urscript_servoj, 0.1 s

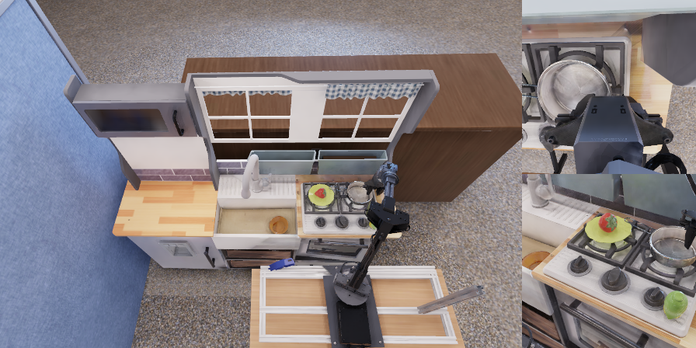R joints -22 24 1 4 66 -24, 351 -124 62, 0 7 -100, 0 -100 -7, 33. Camera -212 242 1057, 53 5 -84, 4 -100 -3
servoj([-0.3887, 0.4133, 0.0125, 0.0758, 1.1477, -0.4173])
rq_move(103)

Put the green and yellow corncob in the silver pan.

servoj([-0.4189, 0.2936, 0.1468, 0.0606, 1.1401, -0.5801])
rq_move(19)
